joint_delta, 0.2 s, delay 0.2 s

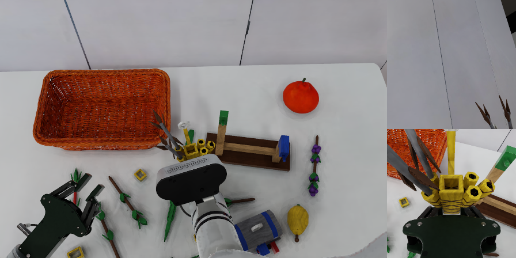R joints 46 118 20 91 165 80 -94, 406 -13 118, 79 12 -60, 23 -97 11, 24. L joints -12 -105 -1 -28 123 102 0, 319 152 226, 70 -65 30, -62 -76 -19, 20. Camera 110 -6 764, 50 -1 -87, -2 -100 0

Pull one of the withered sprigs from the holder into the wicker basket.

R520449473540493430409476 L460560523364534434589499
